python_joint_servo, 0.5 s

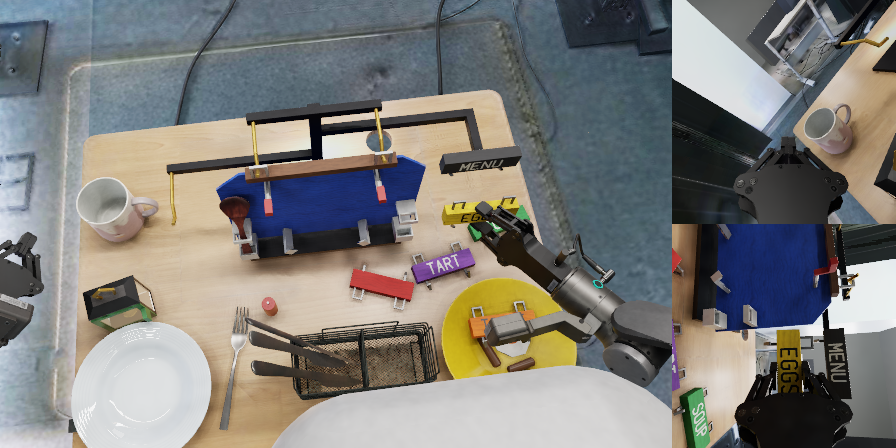R joints 0 80 -60 -114 -30 6 -39, 358 -201 180, 82 56 -14, 18 -2 98, 30. L joints 14 95 48 -95 -19 -41 37, 402 422 203, 92 -34 -18, -36 -62 -70, 0. Camera 96 43 912, 36 -5 -93, -13 -99 0
right.servo_j([0.006, 1.388, -1.041, -1.992, -0.530, 0.107, -0.674])
right.gripper.move(0.030)
left.servo_j([0.240, 1.653, 0.836, -1.656, -0.340, -0.719, 0.651])
left.gripper.move(0.000)

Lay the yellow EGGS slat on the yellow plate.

right.servo_j([-0.025, 1.544, -1.058, -2.142, -0.261, 0.049, -0.472])
right.gripper.move(0.000)
